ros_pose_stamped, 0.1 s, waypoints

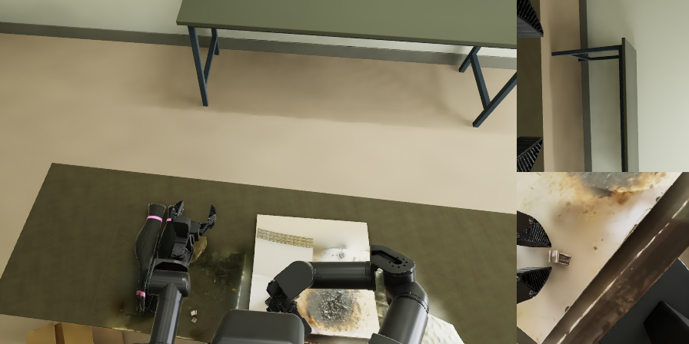R 231 -71 49, 0 0 -100, -57 82 0, 23. L 594 224 148, 96 -14 -26, -15 -99 -1, 105. Camera 27 4 1374, 50 0 -87, 0 -100 1
right_pose: {position: {x: 0.2312, y: -0.0710, z: 0.0492}, orientation: {x: 0.299, y: -0.954, z: -0.001, w: 0.001}}
right_gripper: {position: 0.0226}
left_pose: {position: {x: 0.5935, y: 0.2237, z: 0.1481}, orientation: {x: 0.790, y: -0.062, z: 0.608, w: 0.039}}
left_gripper: {position: 0.1052}

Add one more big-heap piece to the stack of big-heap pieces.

right_pose: {position: {x: 0.2319, y: -0.0711, z: 0.0493}, orientation: {x: 0.300, y: -0.954, z: -0.001, w: 0.001}}
right_gripper: {position: 0.0243}
